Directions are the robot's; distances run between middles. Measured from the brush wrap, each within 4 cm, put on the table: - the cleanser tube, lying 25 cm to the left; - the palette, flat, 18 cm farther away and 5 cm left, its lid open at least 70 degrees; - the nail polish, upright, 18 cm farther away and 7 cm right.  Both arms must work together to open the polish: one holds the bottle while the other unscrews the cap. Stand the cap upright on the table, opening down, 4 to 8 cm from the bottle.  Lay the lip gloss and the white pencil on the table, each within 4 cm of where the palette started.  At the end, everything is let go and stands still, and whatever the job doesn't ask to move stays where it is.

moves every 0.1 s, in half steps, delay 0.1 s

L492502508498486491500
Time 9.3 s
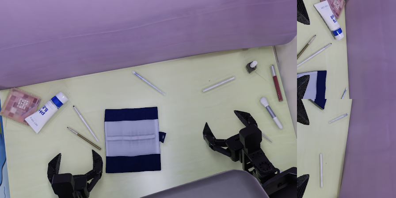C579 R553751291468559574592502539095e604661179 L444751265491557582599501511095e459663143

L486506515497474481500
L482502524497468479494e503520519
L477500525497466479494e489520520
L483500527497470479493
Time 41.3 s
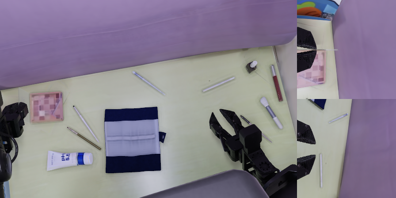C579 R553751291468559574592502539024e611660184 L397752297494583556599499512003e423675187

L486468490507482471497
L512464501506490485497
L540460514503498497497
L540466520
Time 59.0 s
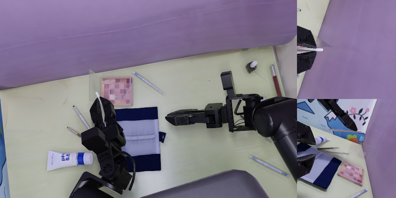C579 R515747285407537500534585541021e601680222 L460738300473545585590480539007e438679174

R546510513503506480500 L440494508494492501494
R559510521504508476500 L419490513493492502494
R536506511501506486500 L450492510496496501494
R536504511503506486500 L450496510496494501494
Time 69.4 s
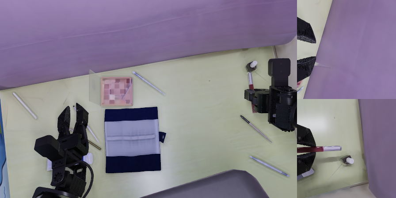C579 R580753308494591541600505505013e605677211 L445744295493545589592469524029e429671166

R448494495502496515490 L549492494506510493500
R436490499504496517490e509494496 L564488493509514490500
R420486499505496522490e507496496 L575492490509518490500
R453494497501496513490 L549498492503512495500
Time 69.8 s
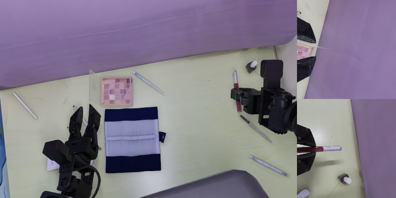C579 R568751308482589543598517507013e605676210 L457741294504540591592463513029e430671165

R451492498502496515490 L548498491503510495500
R436488501503496519490 L562490491508514492500
R424488498505494522490 L575490490509518490500
R447490499502496515490 L548498491504512493500
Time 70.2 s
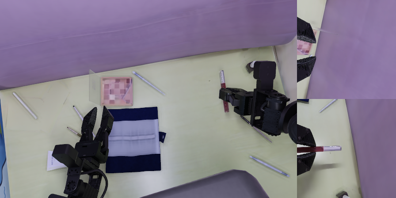C579 R556749308469584544595529511013e605676209 L468739293515536592591458502029e431672164

R449492498503498513490 L547496493506512493500
R434488500504496517490e502498500 L559490494508514492500
R420486497505494522490e504498501 L572490491508516492500
R453494497503496513490 L548492495505512495500
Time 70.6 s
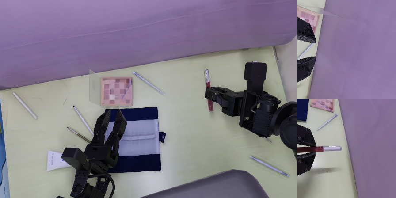C579 R543746308458579546591540514013e604677208 L479737291526530592588454491029e433672164

R453494497502496515490 L518498500
R436490499503496519490
R424488498503496521490
R447492499502496515490e500502508
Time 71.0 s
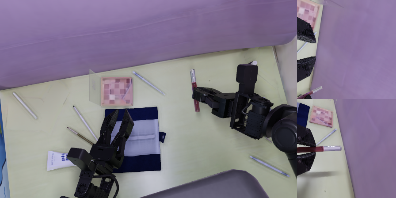C579 R532745307448572546585550517013e603677208 L481737291528529592588453488029e433673165

R449492500503496513490e504500509
R438490499504496517490
R424486498505494522490
R449492500502496515490
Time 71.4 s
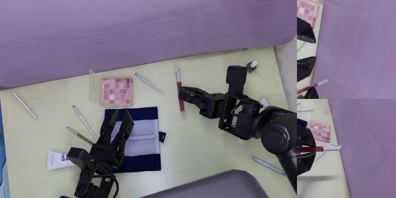C579 R520743307439564546578559521013e601678209 L481737291528529592588453488029e433673165

R449490500502496515490
R435486503506496518490e494506515
R422486499505496522490e491508518
R448494495503496513490
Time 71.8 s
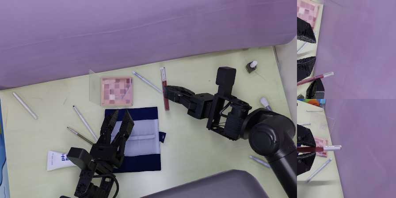C579 R508740307430555547569568525013e598680211 L481737291528529592588453488029e433673165

R451492498503496513490
R435486503503496519490
R426486500503496521490
R446490501502496515490e494506523
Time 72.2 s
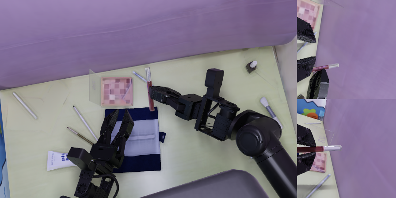C579 R497739307423545546561574528012e595681213 L481737291528529592588453488029e433673165

R456492502503496513490e502502527
R463494501504496509490
R463494499502498509490
R467492500502498509490
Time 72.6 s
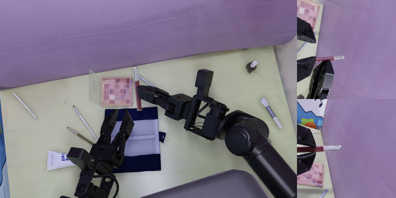C579 R489737307419538545554578530012e594682217 L481737291528529592588453488029e433673165

R475494502502498507490e503502521
R479494501502498507490e511500523
R484498498
R485498501501498504490
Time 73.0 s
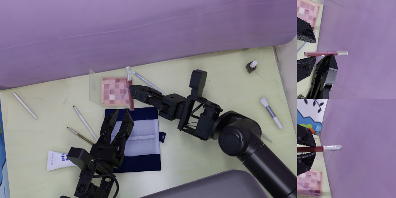C579 R485736307417534545551580532012e593683219 L481737291528529592588453488029e433673165

R485496502
R485496502501500504490
R487494501e508498518
R494498501e512498517
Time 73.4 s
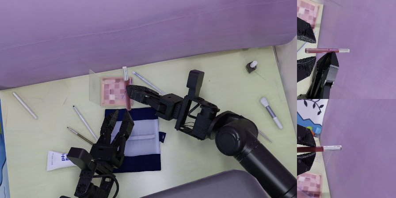C579 R482735307417532545548582531012e592683220 L481737291528529592588453488029e433673165

hold
hold
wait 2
L504506516
L509512531
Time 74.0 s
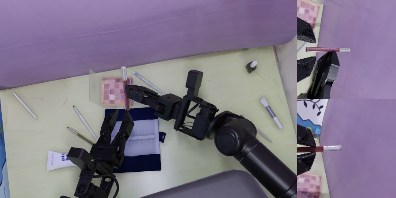C579 R482736307416532545548581532012e593683222 L481738292528530591588453488029e434674166

L512510544
L512508544
Re509498513 L507504529500498498470
Re509498513 L503500511500498498470
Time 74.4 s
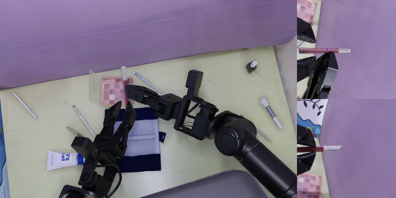C579 R482735307416531545548582532012e594683222 L483740299528529592587453489022e436677170

L502500500500500500478
L500500500500500500488
L500498502500500500488
L500498502500500500488
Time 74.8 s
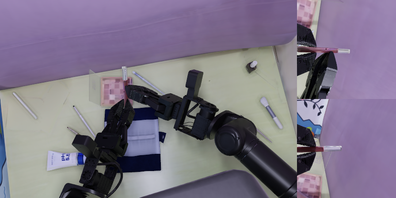C579 R482736307416532544548581532012e594682223 L484740299528529591587453489012e437677171

R500498500500500502514
R498498500500500502514
R498500500500500500512
R500500500500500500506
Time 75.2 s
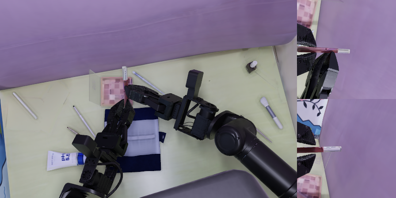C579 R482736307416532545548582532023e594682223 L484740299528529591587453489012e437677171

hold
hold
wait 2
R526490486
R550482473
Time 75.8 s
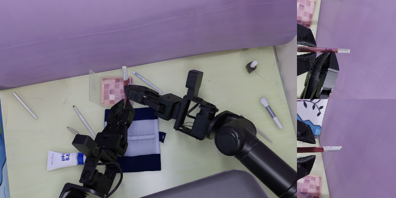C579 R483734307416531545547582532025e596682222 L484740299528529591587453489012e437677171

R541492477
R540506489501502494505 L470498497497494505490
R548508497504506491505 L440496493493488511490
R562514499505508489500 L424496492491486512490
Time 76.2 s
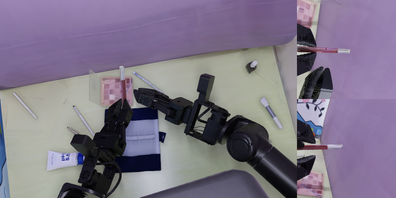C579 R492734305418533547551580533028e602679219 L478739299523532592589456493012e435676170

R541512494502506492500 L450498492492490506490
R546516499505508489508 L450496492494490507490
R556520506507510487507 L438498491491488510490
R569528505506512485506 L424496490489486512490
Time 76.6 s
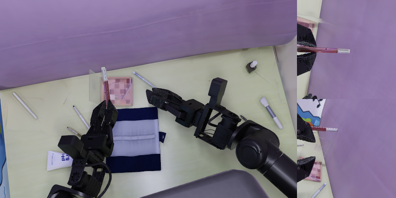C579 R502736305423536553558575533035e607676215 L466739298513539591592461504012e430673168

R547520501505508489500 L450494494494490507490
R545518501505508489508 L450500492494490507490
R556522506505512487507 L436506490491486510490
R568526507506514485506e506490468 L424504492491486512490
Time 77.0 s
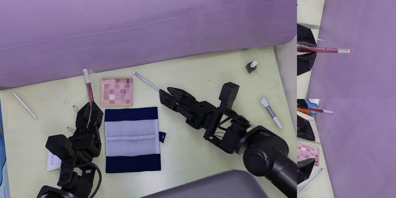C579 R513740307431540560567568531041e610674211 L453739296502545590594468514012e426670166

R547520501505508489500 L450502494494490509490
R547520503505510489508 L450508492492490508490
R556522506505512487507 L440516491490488508490
R565528506506512485506 L426518492491486510490e499496496
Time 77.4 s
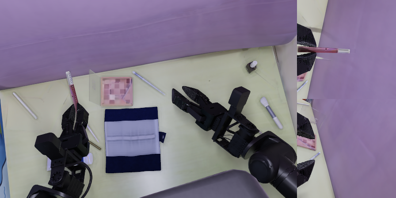C579 R524744309439543567575560529048e611673207 L442740295492550586594475523012e424668166

R547520503505508489500 L446514493494490509490e503500495
R550522506505510489508 L449522489492490506490
R561524511506514485507 L443528490491490504490
R569530511506514483506 L433532490489488503490
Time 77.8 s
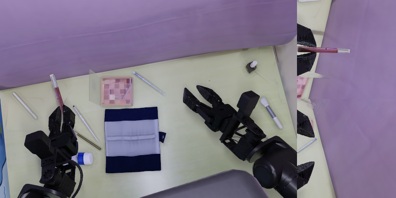C579 R535748311449545573582551525055e611672205 L431744294484554583593480531012e423668166

R567528512506510485500 L430530493490488506490
R571528513504508483500 L429534495490490506490
R572526516506508483500e496500493 L432538493490490506490
R545516509505506489500e494502492 L455522497495494505490
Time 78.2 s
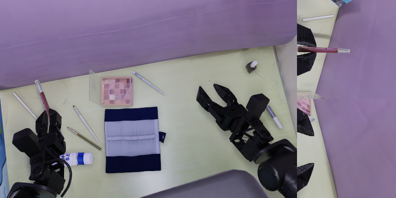C579 R549753314459546578589540523058e611671203 L417751292476559577591486539012e423668168

R543520509502506490500 L460526496495492503490
R552522515503504486500 L448538493493490502490
R565526520504504483500 L436546492491488504490
R545514517503502488500 L455528497493492504490
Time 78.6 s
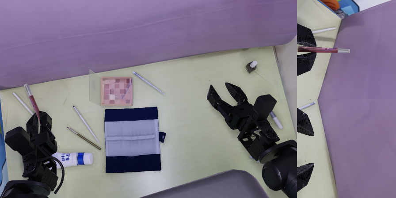C579 R559757316465548581593532521058e611672204 L408757291470562573589490545012e423670171

R545514517503504488500 L457528498493494502490
R556518522506504485500 L448538495493492502490
R566524525506504483500 L436546492491490504490
R545516517503504488500 L458530496493492502490
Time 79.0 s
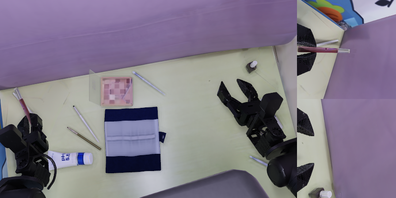C579 R569761320472548583596522519058e611672206 L398764290465565567586495550012e423672175

R545516517503504488500e488508505 L463528499495492503490
R556520522506504485500e485512511 L459536498493492502490
R570526525506506483500 L451544496491492504490
R541514518502504490500 L471526499495496503490
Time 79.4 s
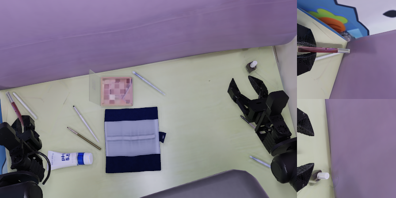C579 R580764324479548585598512517058e609674209 L389771289459567562583499555012e424674180

R541514518502504490500 L491520502
R552518521506504485500 L499522504
R568524525505506481500 L497526503
R539516518502504490500 L497516503
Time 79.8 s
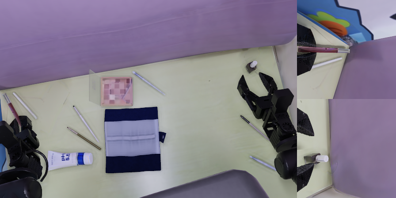C579 R590768328486547587599502515058e608675212 L387775289459567562583500555012e425676183

R512504509 L499520504
L499528506
L501524504500500500514
L501510502500500500514
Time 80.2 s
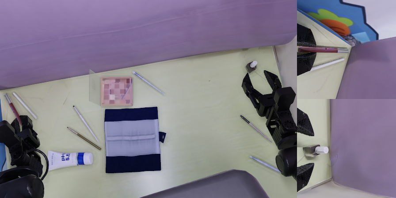C579 R592768329487547587599500514058e607676214 L386779290459567561583500556012e427677186

L502502500500500500512
L504502499500500500505
L504502499
L504502499
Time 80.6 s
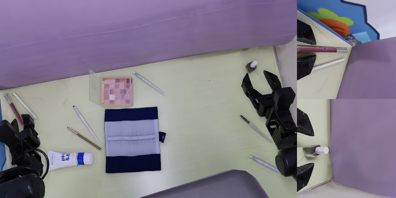C579 R592768329487547587599501514058e607676214 L386779291459567562583500556023e427677187

hold
hold
L507478489
L514452479
L528442472503500503500
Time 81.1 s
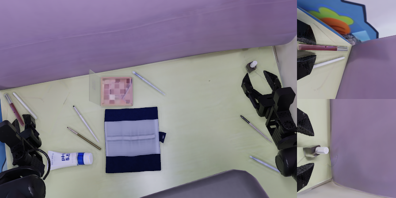C579 R592768329487547587599501514058e607676214 L388774289459567562583500556023e427676183

L540446471509502506500
L548456471509502504500
L528476478e513494462
L520478484503500503506e515496471
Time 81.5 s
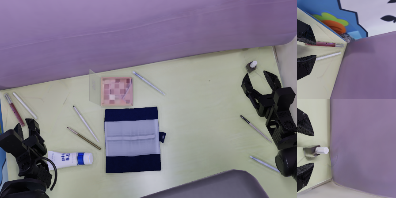C579 R592768329487547587599501514058e607676214 L395765285457562565583500555023e426673173

L522476487505498503506
L525476483505500503505
L522482487
L517486490504500501500
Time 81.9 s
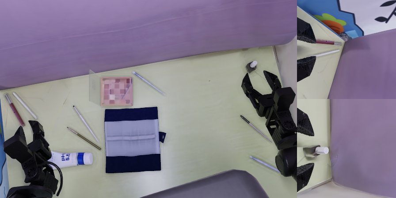C579 R592768329487547587599501514058e607676214 L400761282455559567583500556029e428672168

L512488493
L511492490
L510490492501500502500
L510490494
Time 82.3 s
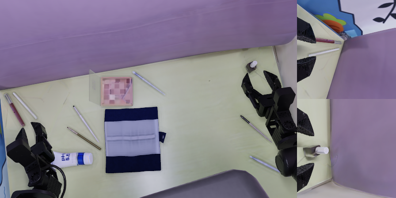C579 R592768329487547587599501514058e607676214 L402758281455557568583500556029e429671166

L512492493502500500500
L509494496
L505498497
hold
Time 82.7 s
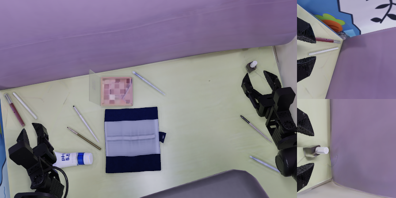C579 R592768329487547587599501514058e607677215 L403757281454556569583499556029e429671165

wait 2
R501514513
R502530525
R500530533
R498526534
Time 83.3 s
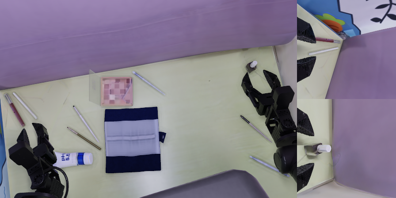C579 R593773332487547587599500514058e604678219 L403757280454556569583499556029e429671165

R496518532
R493512527
R493502519500500500460
R496500507500500500460
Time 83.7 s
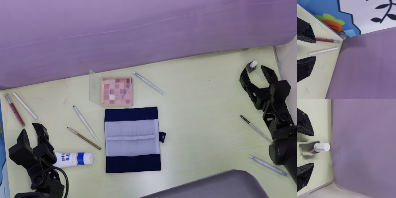C579 R592776337487547587599501514051e600680225 L403757280454556569583499556029e429671165

R498498501500500500460
R498498501500500500468
R498498501502498500474
R500500502502498500474
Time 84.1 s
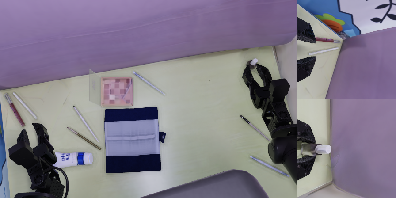C579 R592776337487547587599501514026e600680225 L403757280454556569583499556029e429671165

R500502500500500500474
R494482501 L530496503496508499500
R494464499 L560492507493514496500
R499456498 L572490509491518494500
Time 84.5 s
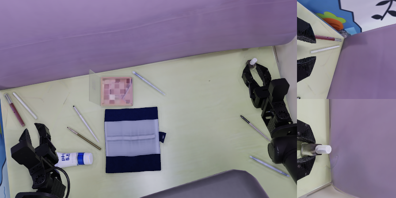C579 R590773337487547587599501514026e601680223 L409757281458559569586500552029e428670165

R477468486503492495490 L572490509491518494505
R452480476506484491490 L571488511491518494505
R439488471506480491490 L573488512492518492500
R439492471506480491490 L569486513491518494500
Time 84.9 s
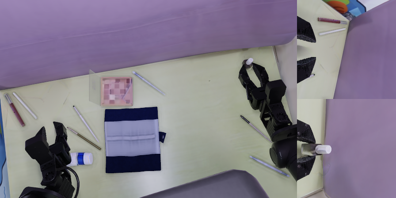C579 R583768334482545587597496523026e605678218 L424755282470566569591499541033e425669165

R437492472507480489490 L566486514491516494500
R433496469507482489490 L568484517493516494500
R455496481503488495490 L544488513497512497500
R453496480503486495490 L545488511495512497505
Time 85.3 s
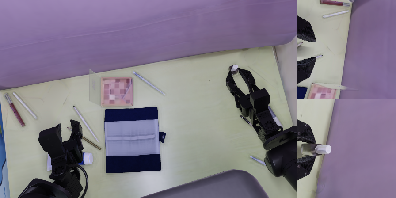C579 R571767329474543587593488533026e605678216 L436753284480571568595497531033e423669168

R442494477506482491490e491504487 L555490510493514494505
R431494471506480491490e487504486 L568484517494516492500
R456498479503490497490 L544490513495512497500
R455498481505488495490 L544488515497512497500
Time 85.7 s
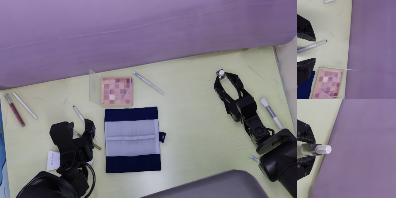C579 R560765324467542585588482543026e604678214 L447752285489575565597496522037e423670171

R442496475506482491490 L557488512495514495500e507514520
R429496470506480491490 L568486515493516494500
R453496482505488495490 L546488513497510495500
R455498481503488495490 L544486515497512497500
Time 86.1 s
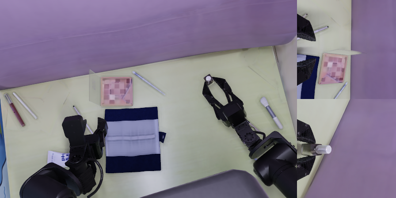C579 R549765319461540583582475551026e603678214 L457751286497578562599493513038e424672175

R442494477506482491490 L557490510495516497500
R427492472506480491490 L570484517495518495500
R455496483503488495490 L546488513497510497500
R453494482505486495490 L544486515497510497500
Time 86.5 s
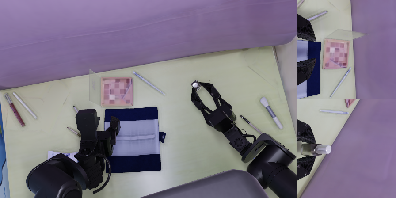C579 R538764315454540579575469559026e603678213 L468749287504581559600492504038e425675181

R442496477506482491490 L559488510495516497500
R429494472506480491490 L568486515495518495500
R452492484505488495490 L546488515497510497500
R450494484505486495490 L542490512495510497500
